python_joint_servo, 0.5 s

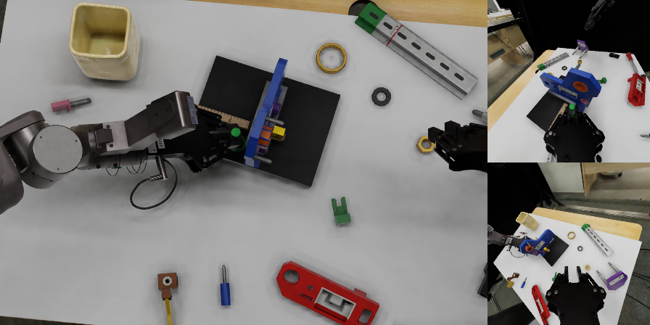R joints -2 72 -23 -109 74 32 10, 402 -233 170, 45 55 -70, 47 -82 -35, 20. L joints -37 45 83 -82 -39 -8 -21, 397 36 63, 27 -83 -49, -95 -30 -2, 15. Camera 149 -7 1087, 20 2 -98, 10 -99 0
right.servo_j([-0.030, 1.259, -0.405, -1.904, 1.292, 0.564, 0.174])
right.gripper.move(0.020)
left.servo_j([-0.641, 0.786, 1.441, -1.424, -0.676, -0.138, -0.368])
left.gripper.move(0.015)

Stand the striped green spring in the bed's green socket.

right.gripper.move(0.021)
left.servo_j([-0.641, 0.782, 1.440, -1.422, -0.676, -0.140, -0.368])
left.gripper.move(0.000)
